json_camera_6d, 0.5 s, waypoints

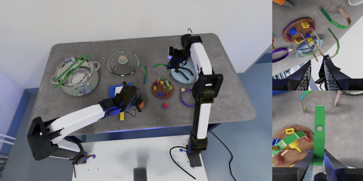R 196 -144 934, -46 37 80, 15 -86 49, 13. L 18 7 800, 47 -30 83, -47 -88 -5, 20. Camera 891, -2 -50 -87
{"right": {"position": [0.196, -0.144, 0.934], "rotation": [-0.873, -0.347, -0.343, 0.151, -0.860, 0.487], "gripper": 0.013}, "left": {"position": [0.018, 0.007, 0.800], "rotation": [-0.746, 0.368, 0.555, -0.474, -0.879, -0.055], "gripper": 0.020}}

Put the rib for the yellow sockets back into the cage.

{"right": {"position": [0.208, -0.106, 0.899], "rotation": [-0.880, -0.233, -0.413, -0.003, -0.868, 0.496], "gripper": 0.000}, "left": {"position": [0.018, 0.007, 0.800], "rotation": [-0.746, 0.368, 0.555, -0.474, -0.879, -0.055], "gripper": 0.020}}
